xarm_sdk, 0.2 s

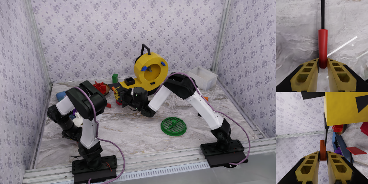R 403 169 128, 78 63 3, -4 10 -99, 14. L 171 380 19, 23 -23 -95, -54 -84 7, 18. Camera -735 226 941, 80 -13 -58, -16 -99 0
right.set_servo_cartesian([402.9, 168.7, 128.1, -88.1, 5.6, -51.0])
right.set_gripper_position(125)
left.set_servo_cartesian([170.8, 380.5, 18.7, 175.8, -18.3, -31.6])
left.set_gripper_position(162)

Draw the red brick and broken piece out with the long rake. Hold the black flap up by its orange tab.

right.set_servo_cartesian([404.4, 167.8, 129.8, -88.0, 5.9, -50.5])
right.set_gripper_position(0)
left.set_servo_cartesian([167.0, 387.1, 16.7, 177.2, -16.2, -31.6])
left.set_gripper_position(0)
